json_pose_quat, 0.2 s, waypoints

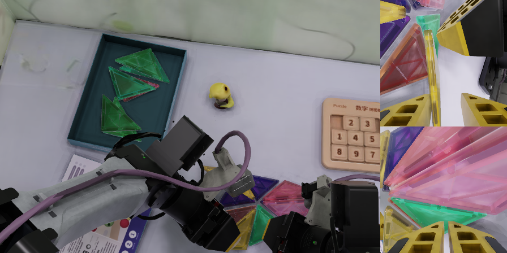R 183 -123 23, 24 53 -81, -18 -80 -58, 3. L 168 -50 51, -30 -71 -63, -53 -43 73, 26. Camera 56 -2 817, 35 4 -94, 11 -99 0
{"right": {"position": [0.183, -0.123, 0.023], "rotation": [0.295, -0.944, 0.124, -0.086], "gripper": 0.003}, "left": {"position": [0.168, -0.050, 0.051], "rotation": [0.429, 0.845, -0.320, -0.014], "gripper": 0.026}}

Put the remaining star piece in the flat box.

{"right": {"rotation": [0.295, -0.943, 0.124, -0.087], "gripper": 0.004}, "left": {"position": [0.168, -0.049, 0.038], "rotation": [0.416, 0.855, -0.308, -0.027], "gripper": 0.021}}
